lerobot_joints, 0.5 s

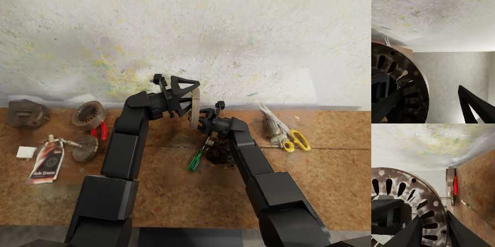R joints -11 0 9 -60 -95 18 63, 539 6 129, 34 94 4, -3 5 -100, 32. L joints 10 0 -8 92 92 11 -63, 539 0 258, 34 -94 1, -1 1 100, 73. Torso joints 0. Base. Camera 217 27 639, 50 0 -87, 0 -100 0
{"right_j1.pos": -11.2, "right_j2.pos": -0.2, "right_j3.pos": 9.1, "right_j4.pos": -59.8, "right_j5.pos": -94.9, "right_j6.pos": 18.0, "right_j7.pos": 62.9, "right_grip.pos": 32, "left_j1.pos": 9.6, "left_j2.pos": -0.5, "left_j3.pos": -7.6, "left_j4.pos": 91.6, "left_j5.pos": 92.0, "left_j6.pos": 10.5, "left_j7.pos": -62.6, "left_grip.pos": 73, "t1.pos": 0.0, "forward.pos": 0.0, "left.pos": 0.0, "turn_left.pos": 0.0}

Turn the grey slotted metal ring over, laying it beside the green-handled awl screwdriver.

{"right_j1.pos": -11.1, "right_j2.pos": -0.3, "right_j3.pos": 9.1, "right_j4.pos": -60.3, "right_j5.pos": -94.9, "right_j6.pos": 18.3, "right_j7.pos": 63.1, "right_grip.pos": 0, "left_j1.pos": 9.4, "left_j2.pos": -0.7, "left_j3.pos": -7.0, "left_j4.pos": 91.7, "left_j5.pos": 92.1, "left_j6.pos": 10.3, "left_j7.pos": -62.5, "left_grip.pos": 72, "t1.pos": 0.0, "forward.pos": 0.0, "left.pos": 0.0, "turn_left.pos": 0.0}
